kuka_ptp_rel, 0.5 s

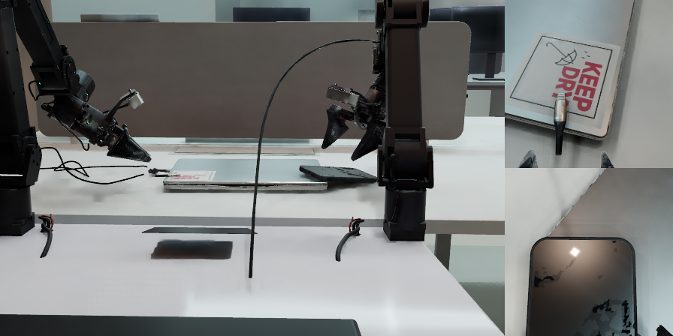R joints -7 120 92 -87 -35 -142, 312 -244 75, -32 59 -74, 82 57 10, 88. L joints -5 81 34 -15 50 57, 260 149 69, 21 -80 -56, -96 -27 3, 33. Camera -886 -97 292, 98 3 -21, 3 -100 0

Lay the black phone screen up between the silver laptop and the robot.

R: PTP_REL {A1 0.17, A2 2.65, A3 -0.30, A4 2.83, A5 0.15, A6 -0.21}
L: PTP_REL {A1 -5.95, A2 6.67, A3 -0.14, A4 12.23, A5 -3.31, A6 -7.32}
L: GRIP(31.3)
